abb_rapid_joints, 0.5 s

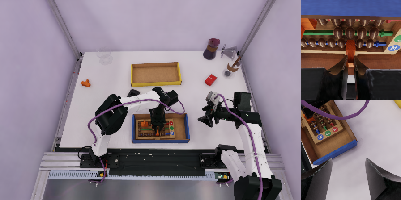R joints -7 46 41 -51 -54 -51, 191 -208 171, 41 78 -47, 88 -47 -1, 58. L joints -56 115 87 -69 6 -57, 149 8 52, -14 3 -99, 3 -100 -3, 9. Camera -179 25 966, 49 2 -87, 1 -100 -2
T_ROB_R: MoveAbsJ [-7.4,45.6,41.1,-51.5,-54.3,-51.1], vmax, fine, tool0;
T_ROB_R: g_MoveTo 57.5;
T_ROB_L: MoveAbsJ [-55.6,115.2,87.3,-68.7,5.9,-57.1], vmax, fine, tool0;
T_ROB_L: g_MoveTo 9.3;

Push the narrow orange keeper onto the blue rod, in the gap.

T_ROB_R: g_MoveTo 57.6;
T_ROB_L: MoveAbsJ [-55.4,116.0,84.6,-64.8,5.9,-56.9], vmax, fine, tool0;
T_ROB_L: g_MoveTo 0.0;
